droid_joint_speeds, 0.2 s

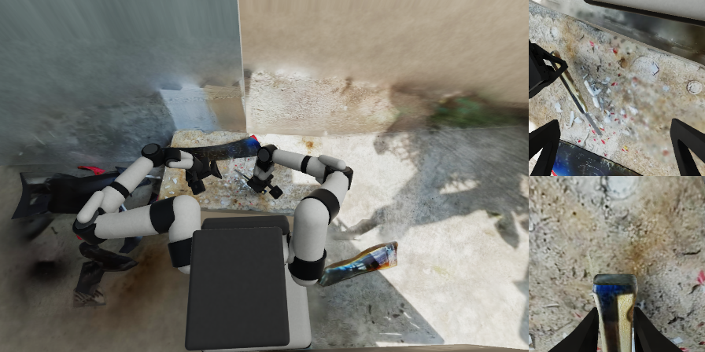R joints -52 27 -72 -92 -87 -68 -36, 354 -39 40, 1 1 -100, -72 70 0, 24. L joints -21 78 -23 -126 -12 -52 -65, 322 152 193, -12 -45 -88, -23 88 -42, 80. Camera -180 -23 1201, 46 -3 -89, -4 -100 1

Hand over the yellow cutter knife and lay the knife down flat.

[-0.08, 0.07, 0.05, -0.03, 0.21, -0.02, 0.03, 1.00, 0.05, -0.07, -0.01, 0.15, 0.12, -0.06, 0.14, 0.11]
